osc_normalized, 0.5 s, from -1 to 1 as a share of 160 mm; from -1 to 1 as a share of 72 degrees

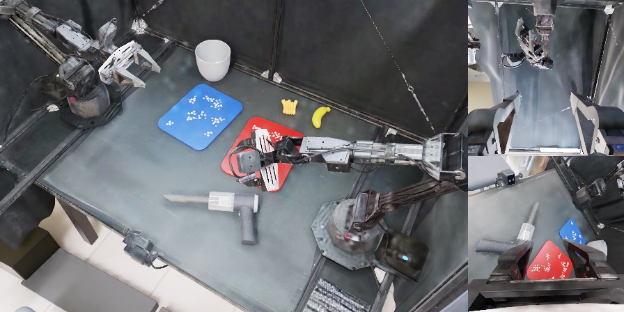R -63 -145 183, -14 75 -65, 62 58 53, 63. L 7 175 289, 2 -100 0, 100 2 -6, 63. Camera -613 -455 1093, 51 30 -81, 51 -86 0

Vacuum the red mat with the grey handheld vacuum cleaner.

[-0.221, -0.196, -0.333, -0.319, -0.364, 0.462, -1.00, 0.000, 0.000, 0.000, 0.000, 0.000, 0.000, -1.00]
